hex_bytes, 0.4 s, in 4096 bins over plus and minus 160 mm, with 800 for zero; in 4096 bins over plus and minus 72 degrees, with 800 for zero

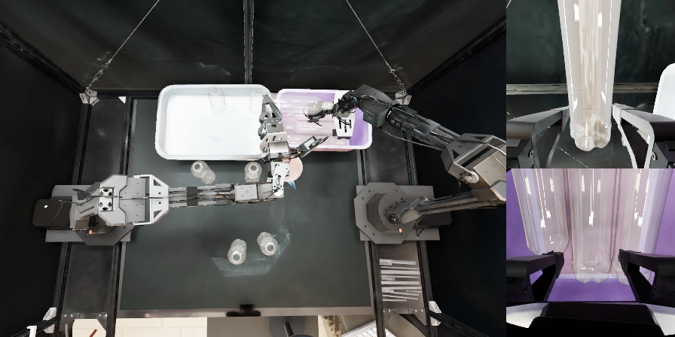R 307 797 298, 5 100 -1, 2 1 100, 59. L 45 570 269, -5 0 100, -1 100 0, 50. Camera 857, 3 98 18, 100 -3 0

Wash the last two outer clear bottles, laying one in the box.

7127F66258027FE80C1EA8008008008008008009F7
